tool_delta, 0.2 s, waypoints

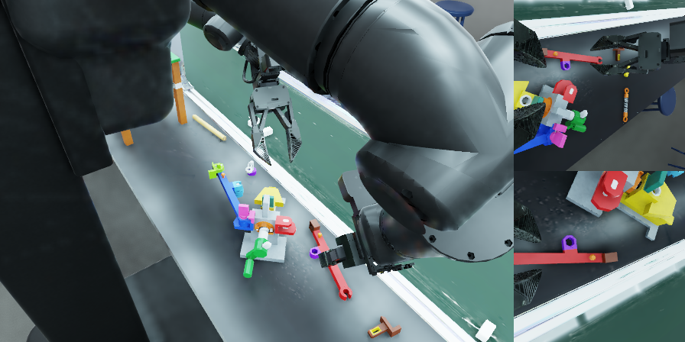R 168 661 475, -13 87 47, 97 0 26, 34. L 51 534 637, 17 70 -69, -97 0 -24, 44. Camera 717, 0 66 75, 100 0 0

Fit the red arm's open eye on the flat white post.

R503500500500501500499 L498498499500500499501
